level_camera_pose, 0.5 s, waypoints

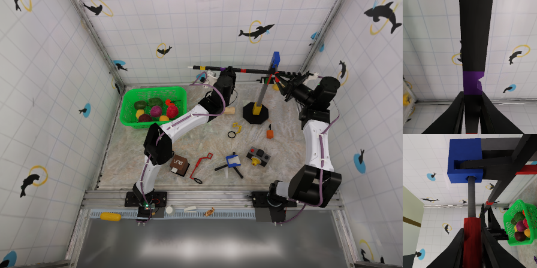R 282 545 565, -64 0 77, -1 100 -1, 16. L 106 590 666, 24 0 97, 2 -100 -1, 14. Camera 945, -3 87 50, 100 4 0
R570636391436500577499600499016 L526648417524500597502400499014

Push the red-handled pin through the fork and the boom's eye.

R570636393436500577500600500000 L526648417524500597501400500000
